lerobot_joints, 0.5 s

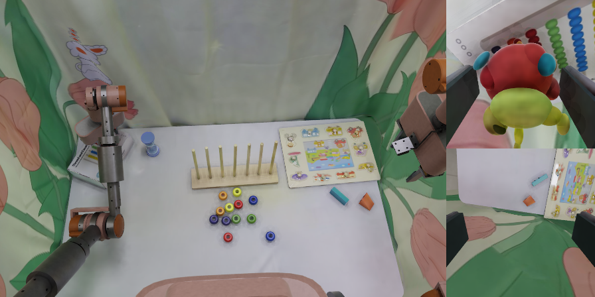R joints 73 97 -88 -94 9 -69 82, 354 -398 393, -1 5 -100, 99 15 -1, 78. L joints -134 -100 -94 76 -159 108 146, 623 368 100, 18 16 -97, -64 77 1, 58. Camera -8 -2 1171, 47 0 -88, -4 -100 -2
{"right_j1.pos": 72.7, "right_j2.pos": 96.5, "right_j3.pos": -87.9, "right_j4.pos": -93.9, "right_j5.pos": 8.8, "right_j6.pos": -69.5, "right_j7.pos": 82.0, "right_grip.pos": 100, "left_j1.pos": -134.1, "left_j2.pos": -99.9, "left_j3.pos": -93.9, "left_j4.pos": 75.9, "left_j5.pos": -159.4, "left_j6.pos": 108.4, "left_j7.pos": 145.5, "left_grip.pos": 74}

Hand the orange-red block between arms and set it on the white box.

{"right_j1.pos": 58.3, "right_j2.pos": 89.0, "right_j3.pos": -75.4, "right_j4.pos": -90.0, "right_j5.pos": -4.9, "right_j6.pos": -68.7, "right_j7.pos": 61.9, "right_grip.pos": 100, "left_j1.pos": -138.0, "left_j2.pos": -104.4, "left_j3.pos": -97.4, "left_j4.pos": 85.1, "left_j5.pos": -154.6, "left_j6.pos": 116.5, "left_j7.pos": 144.7, "left_grip.pos": 74}
